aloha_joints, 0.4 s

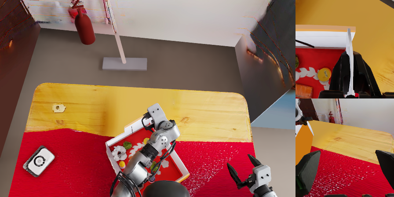R joints -8 -20 -57 -35 7 55 80, 239 -266 187, 86 43 -29, 42 -90 -10, 82. L joints -79 2 -32 48 -84 16 83, 408 43 96, 52 35 -78, 56 -83 0, 3. Camera 40 56 1070, 43 2 -90, 5 -100 1
[-1.377, 0.031, -0.560, 0.834, -1.462, 0.278, 1.445, 0.04, -0.139, -0.356, -0.997, -0.602, 0.127, 0.957, 1.397, 1.00]

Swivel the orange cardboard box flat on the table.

[-1.382, 0.034, -0.560, 0.826, -1.462, 0.282, 1.453, 0.53, -0.139, -0.356, -0.997, -0.602, 0.127, 0.957, 1.397, 1.00]
